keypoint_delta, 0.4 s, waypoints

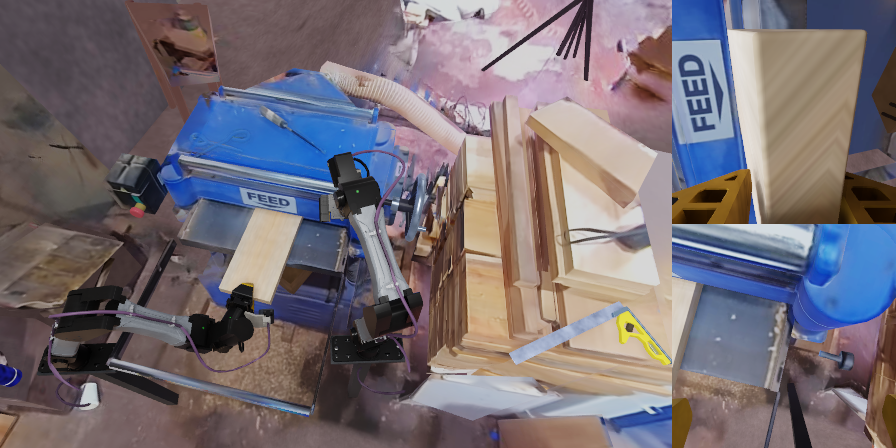R 49 823 563, 1 89 45, 100 -3 3, 93. L -225 1048 435, 27 29 92, -8 96 -28, 34. Camera 1894, 2 84 54, 100 -2 0

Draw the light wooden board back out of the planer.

R500500500 L486501450503494501502505498
